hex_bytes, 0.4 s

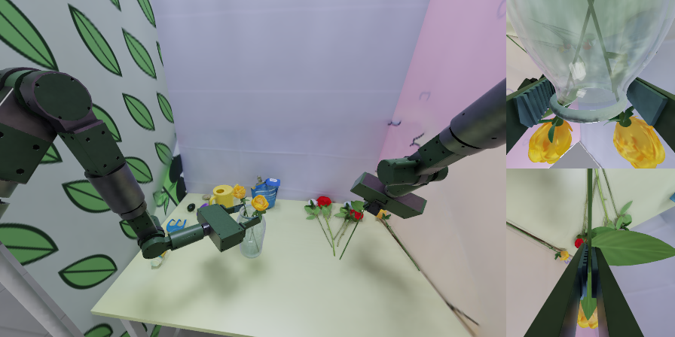R 390 364 485, 13 78 62, -80 -28 52, 4. L -13 379 463, 77 15 62, -63 0 78, 77. Base. Camera 557, 0 42 91, 100 0 0

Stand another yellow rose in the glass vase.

809C1644B36059E572FFF8008008008008008003C2800800800
